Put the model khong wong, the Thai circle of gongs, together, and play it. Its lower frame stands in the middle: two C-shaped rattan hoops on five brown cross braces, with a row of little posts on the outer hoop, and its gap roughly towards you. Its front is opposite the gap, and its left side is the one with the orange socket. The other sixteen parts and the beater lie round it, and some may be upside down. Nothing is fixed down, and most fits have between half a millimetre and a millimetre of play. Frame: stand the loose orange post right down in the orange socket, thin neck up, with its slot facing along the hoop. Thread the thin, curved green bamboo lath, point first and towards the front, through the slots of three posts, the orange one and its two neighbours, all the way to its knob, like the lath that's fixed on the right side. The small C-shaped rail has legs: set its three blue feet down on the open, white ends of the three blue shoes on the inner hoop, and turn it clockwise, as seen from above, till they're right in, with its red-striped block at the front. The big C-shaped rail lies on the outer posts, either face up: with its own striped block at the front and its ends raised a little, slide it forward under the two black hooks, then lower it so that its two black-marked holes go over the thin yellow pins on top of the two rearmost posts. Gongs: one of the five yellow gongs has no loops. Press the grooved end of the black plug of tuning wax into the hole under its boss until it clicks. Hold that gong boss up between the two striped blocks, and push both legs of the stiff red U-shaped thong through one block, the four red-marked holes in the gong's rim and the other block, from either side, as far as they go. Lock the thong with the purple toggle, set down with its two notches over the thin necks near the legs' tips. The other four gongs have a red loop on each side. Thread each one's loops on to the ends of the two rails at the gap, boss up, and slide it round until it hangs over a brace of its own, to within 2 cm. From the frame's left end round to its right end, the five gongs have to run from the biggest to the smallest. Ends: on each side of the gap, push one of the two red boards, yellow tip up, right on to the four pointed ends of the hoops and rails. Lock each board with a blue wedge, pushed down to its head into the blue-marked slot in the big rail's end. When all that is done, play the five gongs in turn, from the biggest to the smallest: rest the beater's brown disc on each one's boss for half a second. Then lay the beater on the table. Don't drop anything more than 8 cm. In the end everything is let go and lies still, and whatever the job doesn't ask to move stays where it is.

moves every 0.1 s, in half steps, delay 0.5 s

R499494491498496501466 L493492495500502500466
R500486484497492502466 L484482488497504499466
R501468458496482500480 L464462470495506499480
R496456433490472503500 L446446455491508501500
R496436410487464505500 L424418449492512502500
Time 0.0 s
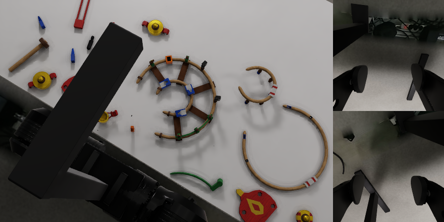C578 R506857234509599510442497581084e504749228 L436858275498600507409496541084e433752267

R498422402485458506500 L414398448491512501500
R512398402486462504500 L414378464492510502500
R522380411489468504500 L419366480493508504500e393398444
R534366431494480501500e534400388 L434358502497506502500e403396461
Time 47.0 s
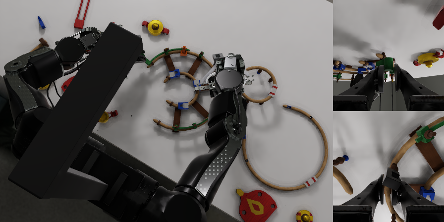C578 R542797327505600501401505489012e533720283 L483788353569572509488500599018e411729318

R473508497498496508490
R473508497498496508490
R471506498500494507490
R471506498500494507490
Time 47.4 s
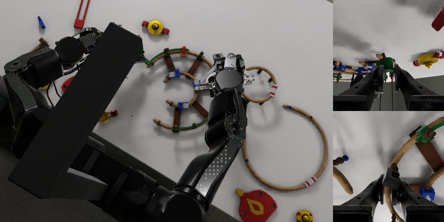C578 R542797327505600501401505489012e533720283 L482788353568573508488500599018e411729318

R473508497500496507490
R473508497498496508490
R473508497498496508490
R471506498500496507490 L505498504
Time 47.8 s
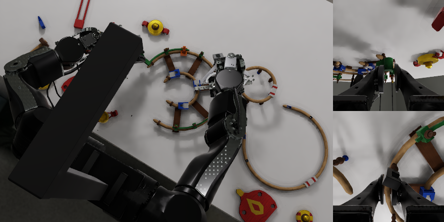C578 R542797327505600501401505489012e533720283 L482788353568573508488500599018e411729318

R471506498500496507490 L510498508500504500500
R473508497500496507490 L516496512
R473508497500496507490 L520494514501504497500
R473508497498496508490 L522494515e518486522
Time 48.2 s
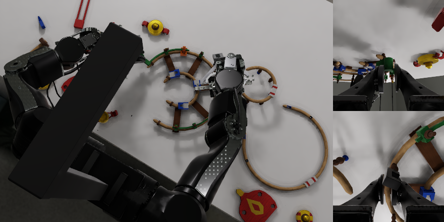C578 R542797327505600501401505489012e533720283 L482788353568573508488500599018e411729318

R473508497498496508490 L517494513e514482524
R471506498500494507490 L509494511
R471506498500494507490 L506492510
R473508497500496507490 L507492508
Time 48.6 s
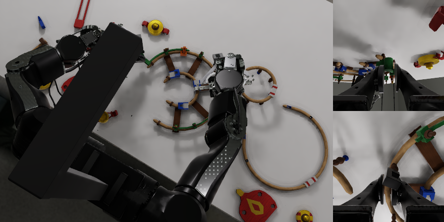C578 R542797327505600501401505489011e533720283 L483789354568574506491500600018e413728319

R473508497500496507490 L506492506
R473508497498496508490 L506492506
R473508497498496508490 L506494506
R471506498500494507490 L506494506
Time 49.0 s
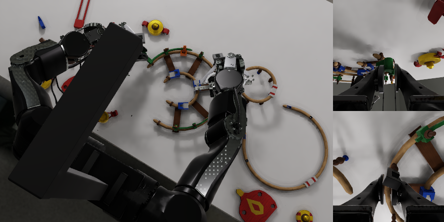C578 R542797327505600501401505489011e533720283 L484789355567574505492500600018e415727322

R471506498500494507490 L505496504
R473508497500496507490 L504496502
R473508497500496507490
R473508497498496508490
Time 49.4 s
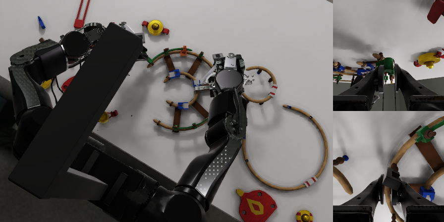C578 R542797327505600501401505489011e533720283 L484789355567574505492500600018e415727322

R473508497498496508490
R471506498500494507490
R471506498500494507490
R473508497500496507490
